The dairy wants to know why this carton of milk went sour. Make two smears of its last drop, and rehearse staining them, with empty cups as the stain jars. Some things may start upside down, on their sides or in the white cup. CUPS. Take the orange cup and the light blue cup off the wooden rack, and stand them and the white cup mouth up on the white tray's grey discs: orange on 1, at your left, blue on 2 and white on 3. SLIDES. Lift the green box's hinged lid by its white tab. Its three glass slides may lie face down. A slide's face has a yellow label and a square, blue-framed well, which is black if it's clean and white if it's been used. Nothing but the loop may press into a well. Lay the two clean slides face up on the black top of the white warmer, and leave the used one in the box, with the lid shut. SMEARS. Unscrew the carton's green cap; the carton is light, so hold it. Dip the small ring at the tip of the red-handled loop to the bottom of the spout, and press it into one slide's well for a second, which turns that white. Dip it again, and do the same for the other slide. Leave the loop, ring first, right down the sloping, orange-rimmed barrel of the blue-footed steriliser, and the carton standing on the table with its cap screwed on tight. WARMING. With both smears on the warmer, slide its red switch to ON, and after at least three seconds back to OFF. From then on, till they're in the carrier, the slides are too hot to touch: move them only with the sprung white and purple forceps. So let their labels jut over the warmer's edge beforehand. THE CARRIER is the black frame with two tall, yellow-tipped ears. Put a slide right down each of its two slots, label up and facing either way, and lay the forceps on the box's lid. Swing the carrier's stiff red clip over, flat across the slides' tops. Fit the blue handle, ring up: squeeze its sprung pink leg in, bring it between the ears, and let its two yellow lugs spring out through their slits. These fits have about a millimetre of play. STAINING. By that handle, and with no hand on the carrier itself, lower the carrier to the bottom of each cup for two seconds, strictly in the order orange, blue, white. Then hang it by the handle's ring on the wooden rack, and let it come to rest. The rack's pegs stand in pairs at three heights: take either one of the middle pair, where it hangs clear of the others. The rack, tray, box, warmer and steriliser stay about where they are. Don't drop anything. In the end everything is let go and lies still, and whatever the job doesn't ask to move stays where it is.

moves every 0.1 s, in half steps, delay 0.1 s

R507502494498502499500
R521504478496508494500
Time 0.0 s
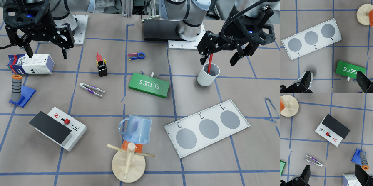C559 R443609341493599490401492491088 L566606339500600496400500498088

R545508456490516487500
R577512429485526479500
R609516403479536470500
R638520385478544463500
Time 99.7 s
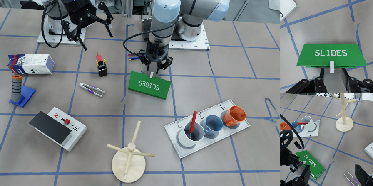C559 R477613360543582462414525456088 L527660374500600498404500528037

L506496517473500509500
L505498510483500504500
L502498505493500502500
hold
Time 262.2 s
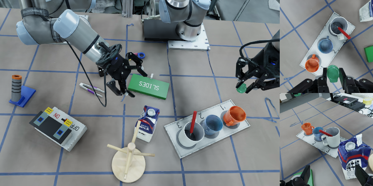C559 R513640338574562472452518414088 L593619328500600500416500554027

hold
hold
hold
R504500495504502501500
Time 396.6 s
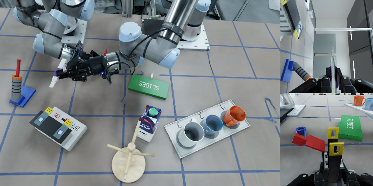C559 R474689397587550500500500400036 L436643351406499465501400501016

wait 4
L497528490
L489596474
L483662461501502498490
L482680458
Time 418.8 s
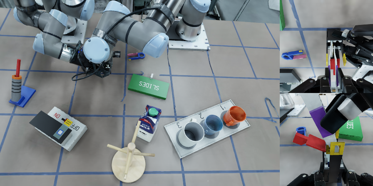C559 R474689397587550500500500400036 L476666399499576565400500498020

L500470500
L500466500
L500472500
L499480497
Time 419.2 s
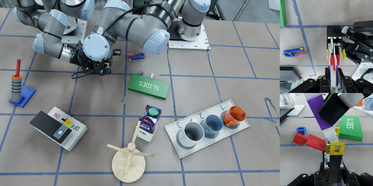C559 R474689397587550500500500400036 L476662400499576565400500498020

L499486497
L499492497
L499494497
hold
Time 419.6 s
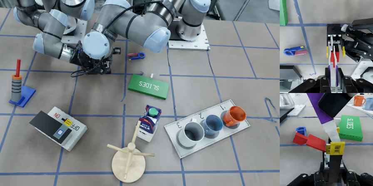C559 R474689397587550500500500400035 L476661400499576565400500498020

hold
hold
L500488500500500500480
L500476500500500500480
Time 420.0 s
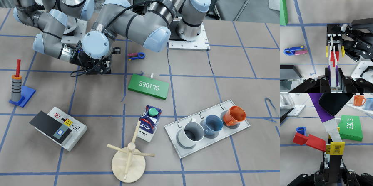C559 R474689397587550500500500400035 L476660399499576565400500498020

L500466500500500500480
L500470500
L500466500500500500484
L499464502500500500484
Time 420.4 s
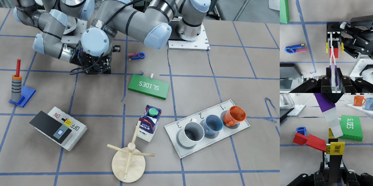C559 R474689397587550500500500400035 L476656399499576565400500498016

L499464502500500500484
L499472502
L499482502
L499490502
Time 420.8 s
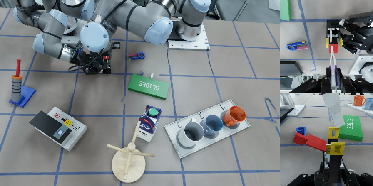C559 R474689397587550500500500400035 L476652399499576565400500498016

L499496502
hold
hold
hold
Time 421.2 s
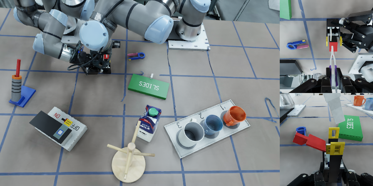C559 R474689397587550500500500400035 L475652399499576565400500498016

hold
L501500503501500503490
L500494506509502510490
L499486513517502522490
L497472518527502536490
L494460521536502551490
L489446517540498563490
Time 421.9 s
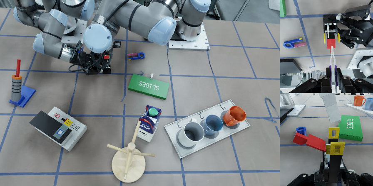C559 R474689397587550500500500400035 L475650401494572569400492499016

L484434509540494574490
L478426496537488581490
L475422482532480583490
L473422470524476580490
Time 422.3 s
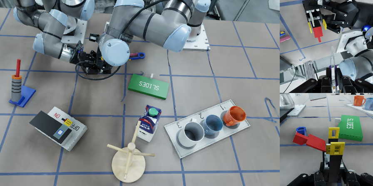C559 R474689397587550500500500400035 L473643402474555580407465494016

L477428461516474573490
L480440458511474560490
L486456464506478545490
L491472473503486529490
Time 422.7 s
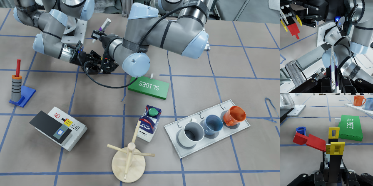C559 R474689397587550500500500400035 L470633398450535579425437480016

L496484483502490516490
L499492491501496509490
L500496496
hold
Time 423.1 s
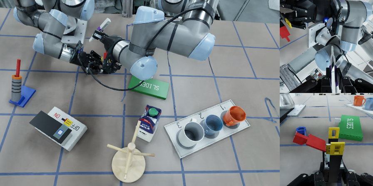C559 R474689397587550500500500400035 L469631396445531578430432477016

L499500497501498503490
L488502493501494509490
L474506485502488518490
L456510476500482528490
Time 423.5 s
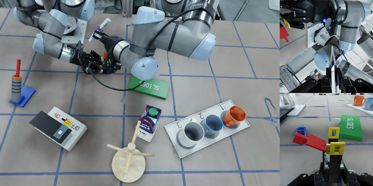C559 R474689397587550500500500400035 L469631396443530577432431477016

L437514462498472538490
L424518448497464546490
L414524429492454553490
L409530408489444556490
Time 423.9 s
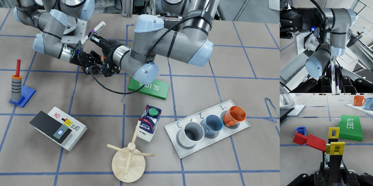C559 R474689397587550500500500400035 L460632391430519569448420470016

L412540390482436555490
L420550371477428553490
L433564355470420548490
L448576344467416541490
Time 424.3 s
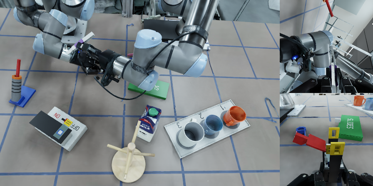C559 R474689397587550500500500400035 L451636379413506550474410466016

L466590336462412530490
L486600333460412521490
L506610339460412510490
L524616348461416500490
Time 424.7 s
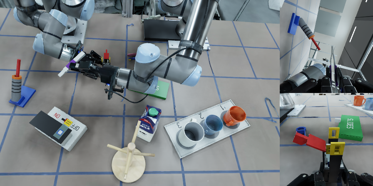C559 R474689397587550500500500400035 L446645360401496515500403475016

L537618362464422492490
L545612380468430488490
L549602399472440485490
L544586421478452485490
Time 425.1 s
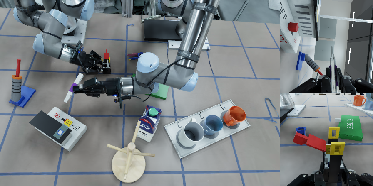C559 R474689397587550500500500400035 L449659342402497483504400491016

L535564445484466487490
L524544466490478492490
L514526482495488496490
L507514492499494497490
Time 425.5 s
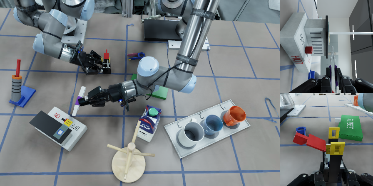C559 R474689397587550500500500400035 L454667334406501466499400500016

L503508499
L502504501
L499504502
hold
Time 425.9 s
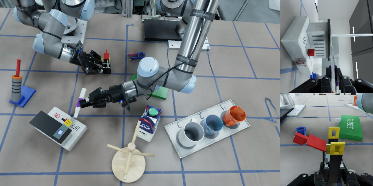C559 R474689397587550500500500400035 L454668334407501465499400500016

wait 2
L499500502500502500514
L499498502500502500509
L499498502500500500509
L500498500500500500509
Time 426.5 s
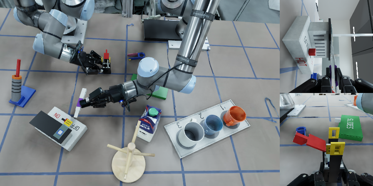C559 R474689397587550500500500400035 L454669334406502465498400500017

L501498498497500501508
hold
hold
hold
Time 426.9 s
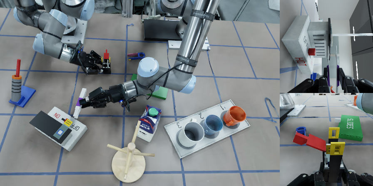C559 R474689397587550500500500400035 L454668334406501465499400500025

hold
hold
hold
hold
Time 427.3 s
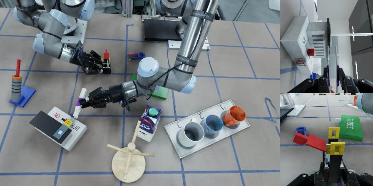C559 R474689397587550500500500400035 L454668334406501465499400501025

hold
L496500494
L491500490
L489500485
L486498481
L486498481
L488498482
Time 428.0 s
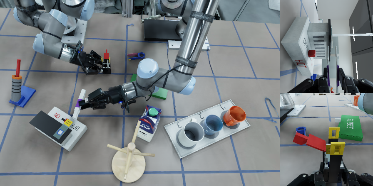C559 R474689397587550500500500400035 L453669333406501465499400501025

L487498484
L490498487
L490498487
L491498490
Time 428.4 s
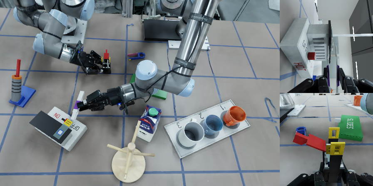C559 R474689397587550500500500400035 L452669331406501465499400501025

L491498490
L491498490
L493498491
L493498491
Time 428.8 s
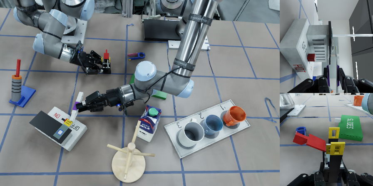C559 R474689397587550500500500400035 L451669329406501465499400501025

L493498491
L493498491
L492498493
L492496493
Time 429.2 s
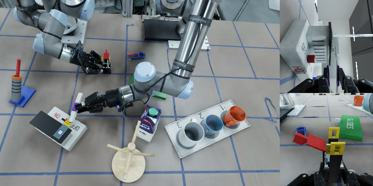C559 R474689397587550500500500400035 L451669329406501465499400501025

L492496493
L492496493
L494498493
L495498491
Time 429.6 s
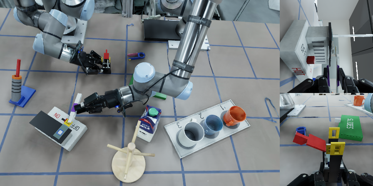C559 R474689397587550500500500400035 L450669328406501465499400501025

L494498493
L496498494
L495498496
L496498499
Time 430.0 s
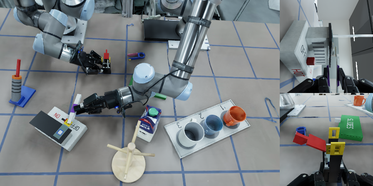C559 R474689397587550500500500400035 L450669327406501465499400501025

L496498499
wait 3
L500498500500500500475
L502498501500500500475
L502498501500500500475
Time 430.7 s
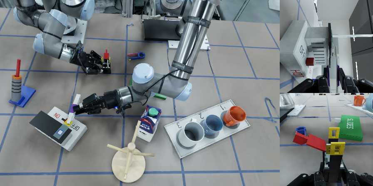C559 R474689397587550500500500400035 L449669327406501465499400501025

L502496501
L502496501500500500483
L502496501500500500483
L502498501500500500483
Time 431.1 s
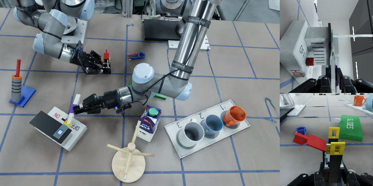C559 R474689397587550500500500400035 L449668327406501465499400501017

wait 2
L500488500
L498476499
L498476499
L498472499
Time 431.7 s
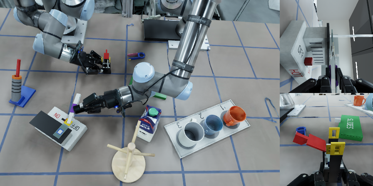C559 R474689397587550500500500400035 L449667327406501465499400501017

L498468499
L499474497
L499480497
L499488497
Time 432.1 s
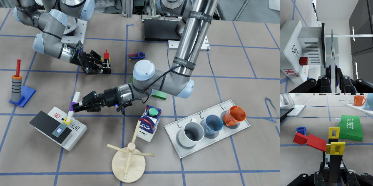C559 R474689397587550500500500400035 L450664327406501465499400500017

L498492499
L498496499
hold
hold
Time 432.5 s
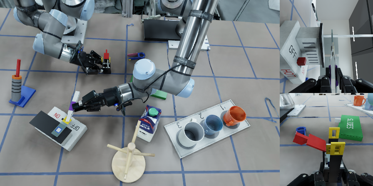C559 R474689397587550500500500400035 L450663327406501465499400501017

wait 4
L499498504502502501490
L495486517506508502490
L491466539510518506490
L488444568515530510490
L488422596521542513490
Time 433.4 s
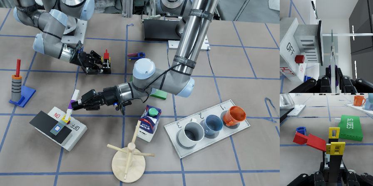C559 R474689397587550500500500400035 L449661329405500468500400499017

L491408626525554512490
L498398652530564510490
L511392674535570505490
L526392691537576499490
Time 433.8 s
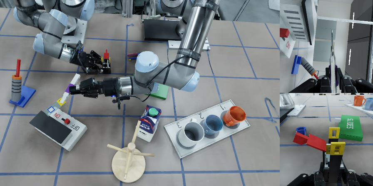C559 R474689397587550500500500400035 L447649345400497492504401487017

L543398702540580492490
L558408706538580485490
L574420704537580478490
L587432694535576471490
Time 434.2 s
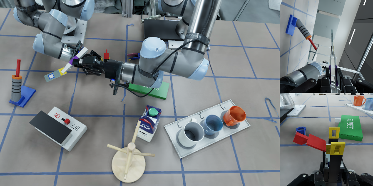C559 R474689397587550500500500400035 L450638366402498520496404473017

L595444679530570467490
L596456659527564465490
L593466634520554467490
L580476607516544470490
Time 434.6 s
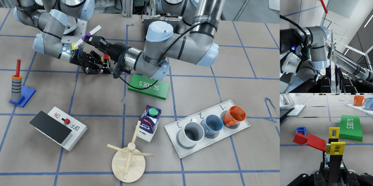C559 R474689397587550500500500400035 L461630388413505549475410465017

L562484576511530477490
L541492548506520485490
L526496527504510491490
L514498514501506496490
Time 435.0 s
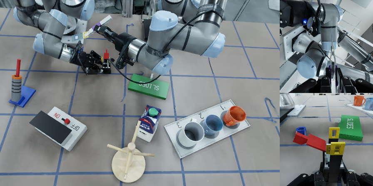C559 R474689397587550500500500400035 L468628399422510562461415465017

L508500507
L505500504
L504500501
hold
